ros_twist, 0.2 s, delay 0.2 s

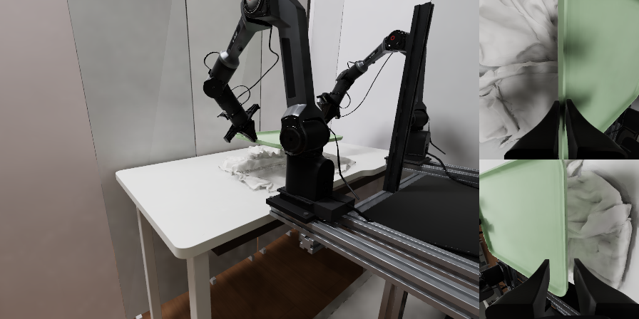R 300 -225 173, -1 63 -77, -3 -77 -63, 27. L 305 185 137, -3 -63 -78, 0 -78 63, 6. Camera -294 701 279, 76 -59 -27, -61 -79 0

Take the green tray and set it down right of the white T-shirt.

right_twist: {linear: {x: 0.006, y: 0.038, z: -0.077}, angular: {x: 0.07, y: -0.05, z: 0.05}}
right_gripper: {position: 0.026}
left_twist: {linear: {x: 0.000, y: 0.000, z: 0.000}, angular: {x: -0.01, y: 0.01, z: 0.00}}
left_gripper: {position: 0.000}
